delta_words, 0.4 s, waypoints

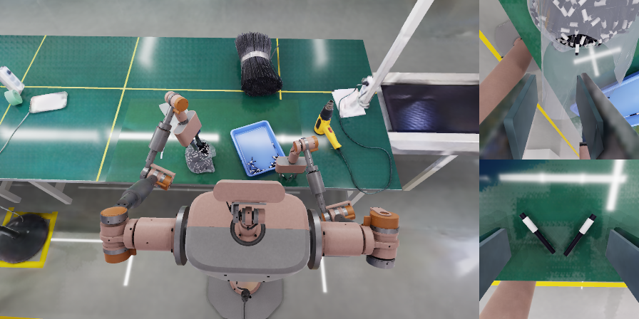R 230 1327 613, 0 100 -1, 100 0 -2, 68. L -214 1152 690, 25 95 -21, 40 10 91, 28. Camera 1354, -1 88 47, 100 1 0

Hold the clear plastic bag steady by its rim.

R right 1 down 15 away 2 tipaway 0 close 1 L left 1 down 20 near 11 tipnear 4 ccw 1 tipright 8 close 1
